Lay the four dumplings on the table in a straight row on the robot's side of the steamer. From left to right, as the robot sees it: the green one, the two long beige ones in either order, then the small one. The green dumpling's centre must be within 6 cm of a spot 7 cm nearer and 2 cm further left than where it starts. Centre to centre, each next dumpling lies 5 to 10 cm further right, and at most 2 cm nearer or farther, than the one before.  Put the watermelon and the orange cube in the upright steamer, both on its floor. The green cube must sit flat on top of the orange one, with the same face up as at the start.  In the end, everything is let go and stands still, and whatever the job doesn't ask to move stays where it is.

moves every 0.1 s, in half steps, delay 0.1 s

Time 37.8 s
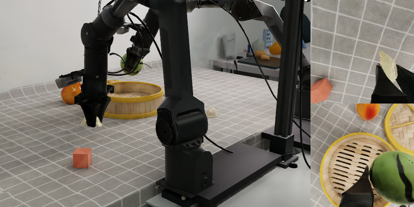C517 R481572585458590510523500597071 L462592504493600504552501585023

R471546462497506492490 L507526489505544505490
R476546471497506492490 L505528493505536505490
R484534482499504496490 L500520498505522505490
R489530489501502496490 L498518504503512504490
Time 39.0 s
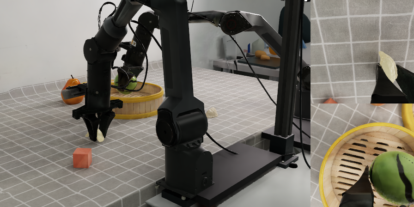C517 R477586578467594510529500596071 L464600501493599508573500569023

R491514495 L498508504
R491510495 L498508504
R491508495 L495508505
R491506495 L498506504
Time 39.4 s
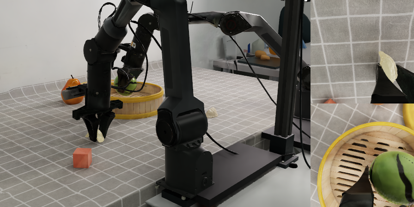C517 R477587578467594509529500596071 L464601501492599509573500569023

R491504495 L498504502
R491502495
R493500495
R494498497
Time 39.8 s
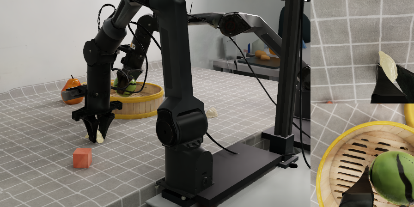C517 R477588578467594509529500596071 L463601501492599509573500569023

R496498499
hold
hold
hold
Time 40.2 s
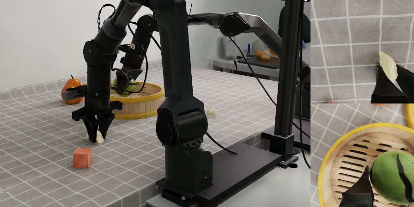C517 R476588578466594509528501596071 L463601501492599509573500569023

hold
R500500500500500500523 L500500500500500500526
R500500500500500500523 L500500500500500500526
R500472500501502504520 L500472498500498500521
R502444500503504508500 L501446496
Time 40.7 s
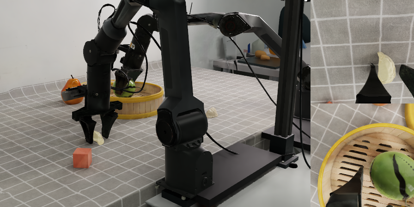C517 R476588578466594509528501596091 L463601501492599509573500569046

R524420501500512514500 L499420474502484502507
R548404500500518516500 L500406452503472504507
R566426502498522512496 L498424433503464506510
R574456505499524508500 L499448425503464504507
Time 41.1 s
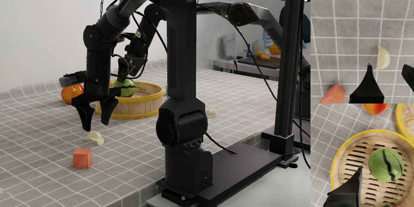C517 R480576577460591511534503594093 L463590498489599510566499575055

R578484508499524504495 L502472422501462504509
R580498508498524502500 L502480422501462504506
R580504508498522502500 L502484422501460504509
R580506506498522502500 L500488419501458504506
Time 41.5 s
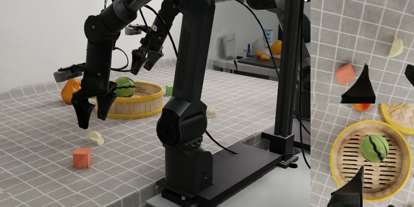C517 R492572577459590514545506589088 L463585486485598509549500587067

R582508508498524500495 L500494421501458504508
R581510510496526498495 L500498423501458504505
R583514511497526494495 L501502432501462506500
R583518511495526491500 L499504441503466506500
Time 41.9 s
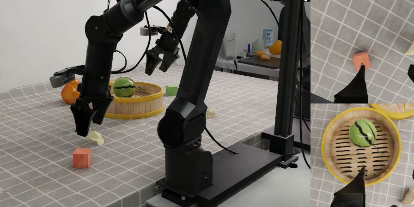C517 R504573577461590517555508583083 L463584473481598505528500596075

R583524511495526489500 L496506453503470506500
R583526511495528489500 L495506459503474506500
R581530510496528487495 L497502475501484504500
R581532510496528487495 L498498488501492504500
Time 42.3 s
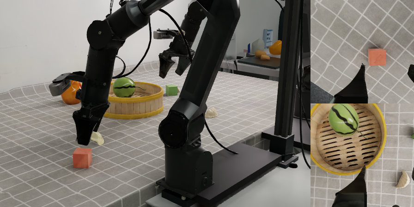C517 R516576577468593519567508574080 L463586466479598503512500599075

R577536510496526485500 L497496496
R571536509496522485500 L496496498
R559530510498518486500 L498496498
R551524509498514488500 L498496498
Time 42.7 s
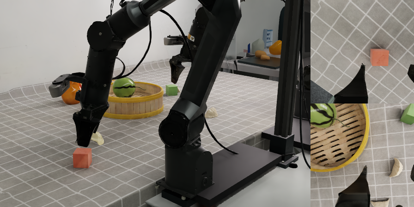C517 R527582578476595519577506564077 L462586465478597503510499600075

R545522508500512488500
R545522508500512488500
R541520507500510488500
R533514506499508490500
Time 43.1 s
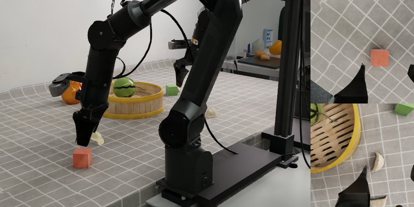C517 R530584578480596519580505560077 L462586464477597503510499600075

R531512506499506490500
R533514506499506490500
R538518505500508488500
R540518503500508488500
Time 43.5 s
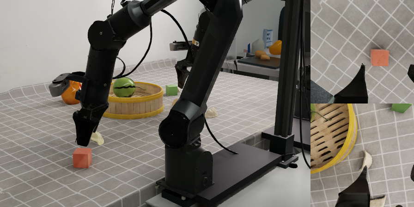C517 R531585579481596519581504558077 L462586464477597503510499600075

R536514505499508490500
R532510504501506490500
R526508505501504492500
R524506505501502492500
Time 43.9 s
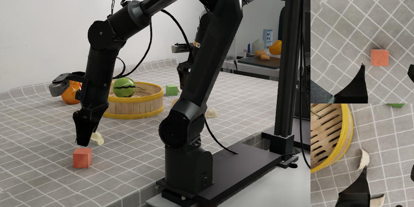C517 R533586579483597519583504556077 L462586464477597503510499600075

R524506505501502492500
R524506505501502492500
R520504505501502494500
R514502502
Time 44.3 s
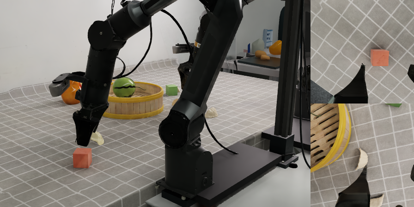C517 R534587579484597519583502556077 L462586464477597503510499600075

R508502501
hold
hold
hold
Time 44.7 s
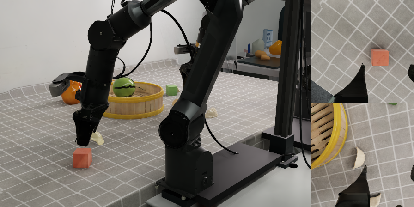C517 R536587579486597520583501555077 L462586464477597503510499600075

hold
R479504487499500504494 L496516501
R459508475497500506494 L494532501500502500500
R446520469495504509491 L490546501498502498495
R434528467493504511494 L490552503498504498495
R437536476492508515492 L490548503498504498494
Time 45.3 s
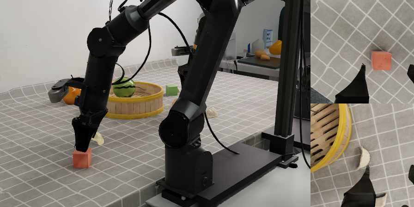C517 R533589577486597519584502554067 L461590465477597503510499600072

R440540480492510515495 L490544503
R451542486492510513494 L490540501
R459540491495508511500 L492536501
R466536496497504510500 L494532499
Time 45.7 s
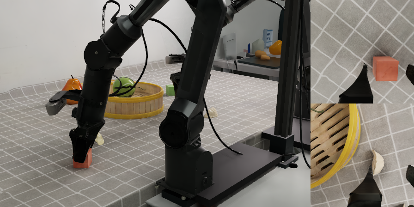C517 R527596575482597517587507549059 L460596465477597503510499599068

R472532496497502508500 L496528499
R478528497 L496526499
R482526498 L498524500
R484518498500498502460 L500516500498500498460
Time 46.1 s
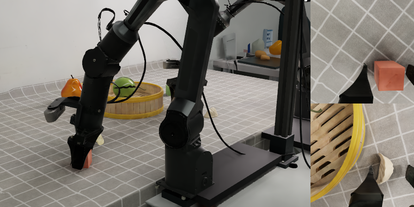C517 R524600574480597516588510547058 L458600465476597504511499599068

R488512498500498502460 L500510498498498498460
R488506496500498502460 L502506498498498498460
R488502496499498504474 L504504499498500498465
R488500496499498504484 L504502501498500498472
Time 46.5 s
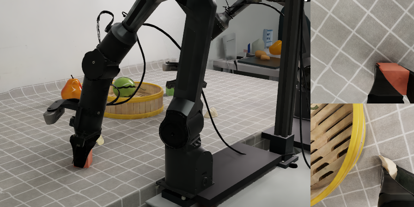C517 R524601574481597516587510547016 L458601465476597503511499599028

R488498496499498504484 L504500501500500498472
R490480497500500502484 L504486499500500498472
R492460497 L504472499
R493432495 L506452503
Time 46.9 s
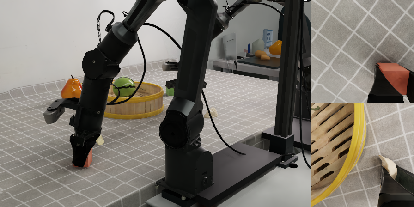C517 R523601575480597516587510547016 L458600465476597503511499599028

R493410493 L505438507
R485402478 L508428513499504496490
R478402465498494502490 L511424522499508496490
R484432468498494502490 L512448518499508496490
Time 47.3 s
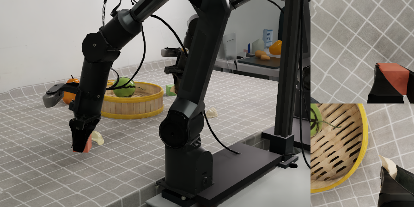C517 R522588574480596517588510547016 L458590465476597503511500599028

R491462479 L511474511501506496490
R496484487 L507492507
R495490491 L505496507
R495492491 L503496504
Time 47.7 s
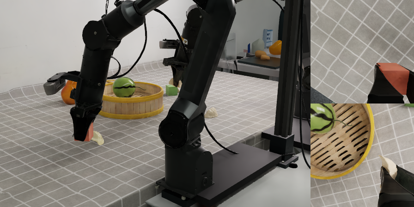C517 R521583572480597517587510548016 L459586467477597503513500599028

R493490491 L503496504
R495492493 L501496504
R497494496 L501498504
R498496498
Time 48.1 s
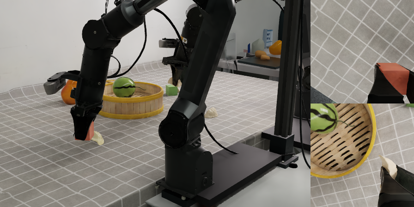C517 R520582571479596516587511548016 L459585467477597503514500599028

hold
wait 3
R490490485500496500490
R478478467500492500490
R468472452500488500490
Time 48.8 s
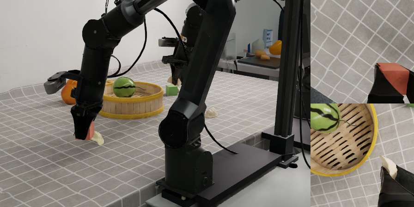C517 R519579569477596516586512550016 L459585467478597504514500599028

R465476445498486498490
R465490443499486496490
R465496441499488496490
R463502441501488496490
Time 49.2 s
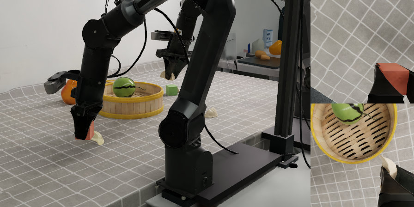C517 R513574561476596513582513556016 L459585467478597504514500599028

R463504441501488496490
R463508441501490496490
R463512443501490496490
R461514443500492498490
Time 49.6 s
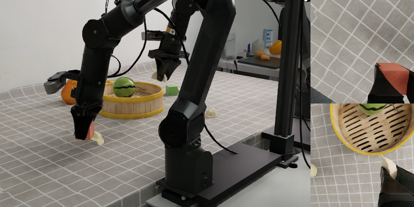C517 R506573549475596511576512564016 L459585467478597504514500599028

R461518443500492498490
R461522443500492498490
R463524445501492496490
R463530445501494496490
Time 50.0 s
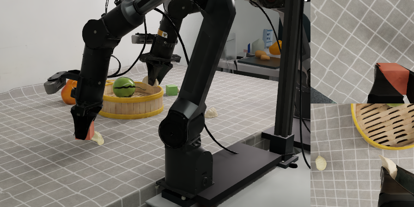C517 R500574540474596510572513568016 L459585467478597504514500599028

R464536447501496496490
R466546451500496498490
R469554456
R474562464
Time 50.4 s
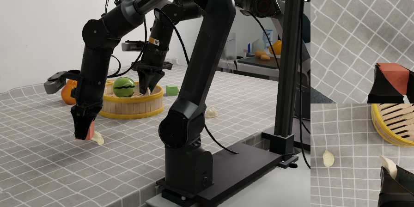C517 R494579531475596508570512571016 L459585467478597504514500599028

R475566473500500500490
R478564483
R481558492
R486544498
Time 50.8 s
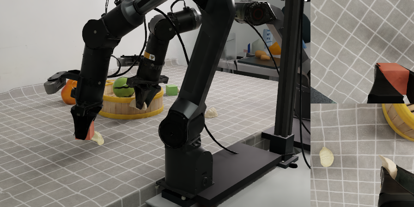C517 R492588526476597507569512571016 L459585467478597504514500599028

R492542501
R496544503
R497544506
R497542506
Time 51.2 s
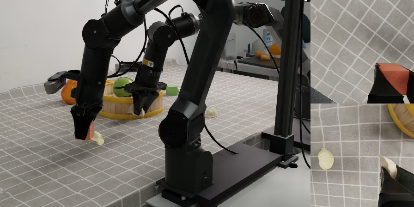C517 R491592525475597507569513571016 L459585467478597504514500599028

R497538506
R497536506
R499536506
R499538506
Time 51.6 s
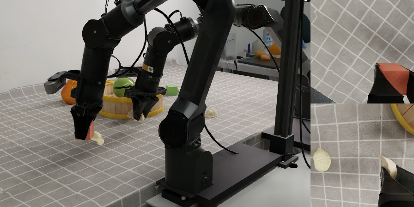C517 R490595525475597507569513571016 L459585467478597504514500599028

R499534506
R499526506
R499520506
R499518506
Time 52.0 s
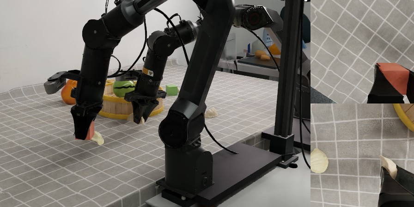C517 R490597525475597507569513571016 L459585467478597504514500599028

R499518506
R499518506
R501516504
R501512504
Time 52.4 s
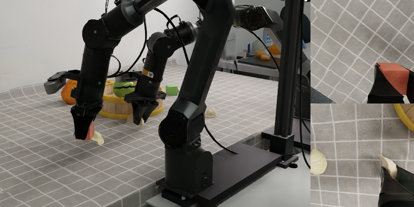C517 R490599526475597508569512571016 L459585467478597504514500599028

R500504502
hold
hold
hold
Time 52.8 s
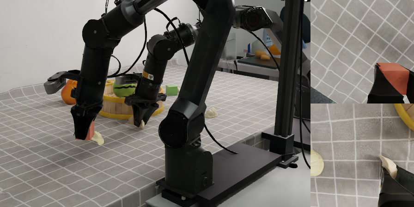C517 R490600526475597508569512571016 L459585467478597504514500599028

R500498500500500500532
R500498500500500500532
R502472502500498502525
R503444504500494502507
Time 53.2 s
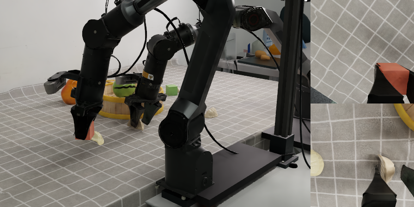C517 R490600526475597508569512571043 L459585467478597504514500599028

R508420513502484502500 L506496515500506500490
R512402520502474502500 L510494532500512500490
R513406522500470502500 L513494540500516500490
R518416537500470500505 L516492548500518500490
